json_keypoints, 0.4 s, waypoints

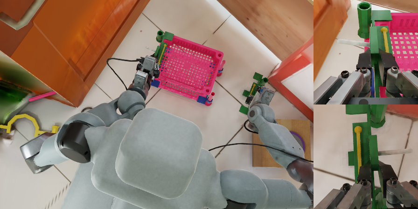R 445 -299 75, 43 0 -90, -5 -100 -2, 10. L 412 162 277, 83 2 -56, 3 -100 2, 10. Camera 1 -3 1792, 15 6 -99, 37 -93 0
{"right": {"points": [393.9, -299.2, 183.0, 446.0, -284.2, 74.9, 444.4, -314.2, 74.2]}, "left": {"points": [312.3, 159.7, 343.5, 412.4, 146.8, 276.8, 411.5, 176.6, 276.4]}}

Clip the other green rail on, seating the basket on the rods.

{"right": {"points": [380.5, -208.2, 315.5, 432.0, -197.0, 207.3, 431.9, -217.0, 207.0]}, "left": {"points": [312.5, 159.6, 343.7, 412.5, 151.6, 277.1, 411.9, 171.5, 276.7]}}
